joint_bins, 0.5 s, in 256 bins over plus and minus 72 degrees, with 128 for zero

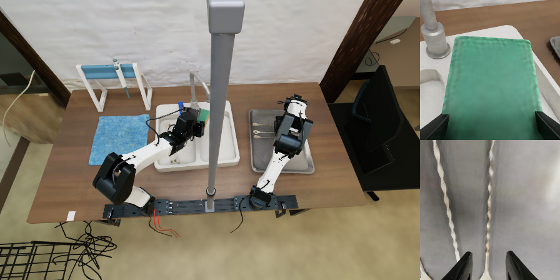R joints -27 120 90 -62 -4 68, 349 -415 59, 0 7 -100, -100 9 1, 29. L joints -38 84 50 1 -8 -17, 354 0 191, 75 -40 -53, -38 -91 16, 57. Camera -183 -19 999, 48 -3 -88, -5 -100 1

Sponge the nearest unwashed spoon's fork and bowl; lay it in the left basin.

128 128 128 128 128 128 78 129 128 128 129 128 128 43
